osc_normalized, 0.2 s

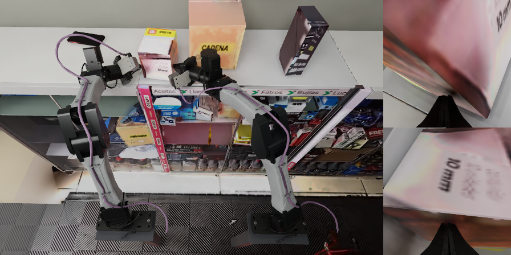R 546 113 59, 57 80 -20, 13 16 98, 0. L 556 263 45, 60 -74 -29, -75 -40 -53, 0. Camera -116 37 643, 54 1 -84, 2 -100 0

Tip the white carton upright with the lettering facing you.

[-0.026, 0.005, 0.096, 0.112, 0.130, -0.079, 0.99, -0.034, 0.003, 0.079, -0.100, 0.139, 0.042, 1.00]
